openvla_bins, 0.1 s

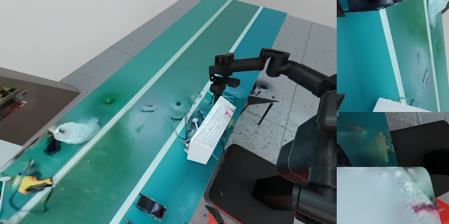R 334 -36 964, 24 78 58, -76 52 -38, 8. L 116 454 661, -46 -30 83, 83 -49 28, 108. Camera 947, 0 -52 -86

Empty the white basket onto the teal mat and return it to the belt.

129 129 128 123 133 124 1 128 128 128 128 128 128 255
